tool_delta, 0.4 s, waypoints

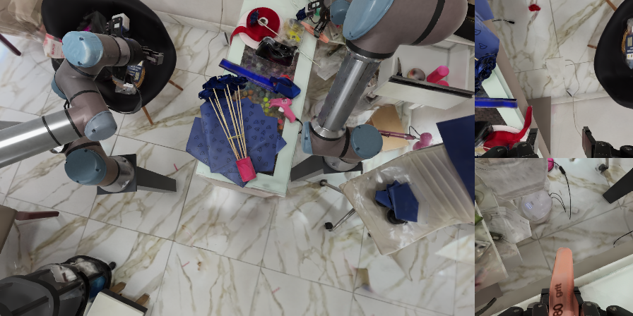R 372 998 778, 0 100 0, -60 0 -80, 28. L -294 749 508, 24 82 52, -91 0 42, 53. Camera 1014, -1 98 18, 100 1 0

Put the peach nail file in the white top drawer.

R574493449500500484472 L500500500500500500499
